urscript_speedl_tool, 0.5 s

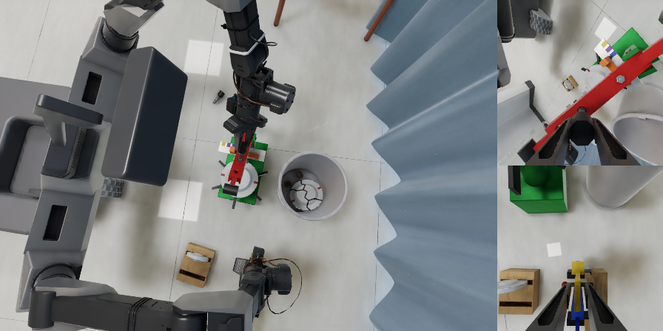R 15 888 -182, 1 100 2, 97 0 -26, 18. L -17 685 168, -15 74 -65, 74 52 42, 26. Camera 1080, 0 99 16, 100 0 0

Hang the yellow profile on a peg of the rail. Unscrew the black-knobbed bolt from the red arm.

speedl(in_tool([0.001, -0.004, -0.051, 0.01, 0.00, 0.01]), a=5) # right
rq_move(198) # right
speedl(in_tool([0.000, 0.000, 0.000, 0.00, 0.00, 0.00]), a=5) # left
rq_move(255) # left
